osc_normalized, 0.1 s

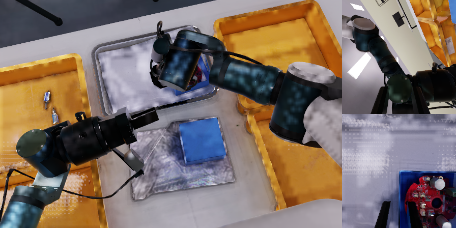R 482 -42 43, 34 3 -94, 8 -100 0, 23. L 309 46 224, 11 -99 7, 51 0 -86, 33. Camera 63 67 875, 34 -9 -94, -26 -97 0

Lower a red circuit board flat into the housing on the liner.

[0.000, 0.000, 0.000, 0.000, 0.000, 0.000, 0.19, 0.000, 0.000, 0.000, 0.000, 0.000, 0.000, -0.41]
